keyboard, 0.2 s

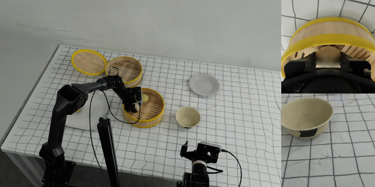R 257 1017 542, 19 43 88, 98 1 -21, 100. L -28 1088 808, 42 91 0, -3 1 100, 45. Camera 1137, 0 77 64, 100 0 0

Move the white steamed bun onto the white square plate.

L> r23 x2
